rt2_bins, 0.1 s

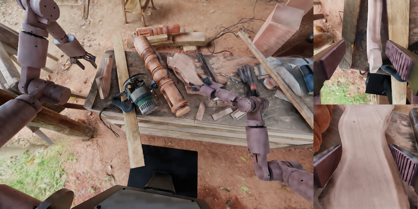R 584 -146 78, 67 44 -60, 56 -83 1, 64. L 546 443 203, 7 1 -100, 18 -98 0, 61. Camera 143 -14 740, 38 11 -92, 13 -99 -7

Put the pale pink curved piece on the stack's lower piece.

0 128 128 125 128 128 128 184 128 128 128 128 128 128 61
